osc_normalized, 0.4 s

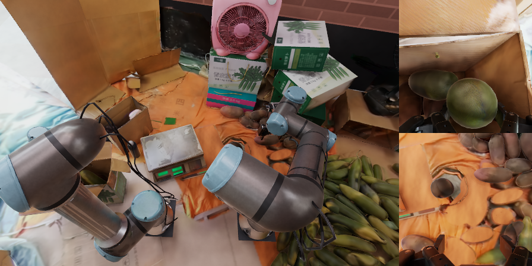R 360 -299 337, 0 0 -100, 9 -100 0, 83. L 151 751 227, -21 29 -93, -2 95 30, 69. Camera -195 43 1211, 54 0 -84, 4 -100 2

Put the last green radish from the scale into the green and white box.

[0.000, 0.000, 0.000, 0.000, 0.000, 0.000, -0.90, 0.000, 0.008, -0.029, -0.021, -0.014, 0.001, 0.26]
